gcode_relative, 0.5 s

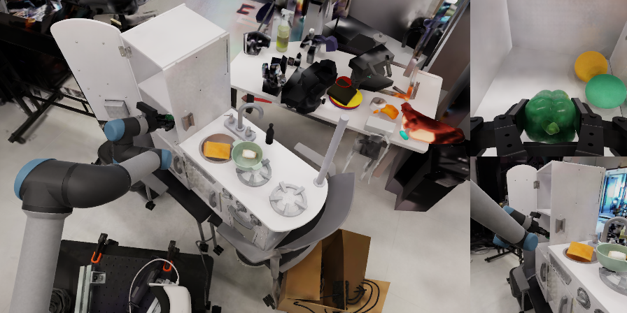R 888 96 275, 77 -38 -52, -41 -91 7, 41. Camera 47 -404 1304, 56 14 -81, 24 -97 -1

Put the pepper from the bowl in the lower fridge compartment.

G91 G1 X17.1 Y-13.9 Z-23.6 A-0.3 B-6.7 C-2.1 S1.2
